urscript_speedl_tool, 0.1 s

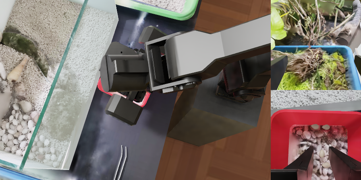R -19 726 184, -39 90 19, 42 -1 91, 19. L -264 463 -158, -75 61 25, 31 -1 95, 86. Camera 762, 0 98 21, 100 0 0

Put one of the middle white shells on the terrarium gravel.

speedl(in_tool([0.000, 0.000, 0.000, 0.02, -0.08, 0.07]), a=5) # right
rq_move(247) # right
speedl(in_tool([0.000, 0.000, 0.000, 0.00, 0.00, 0.00]), a=5) # left
rq_move(0) # left
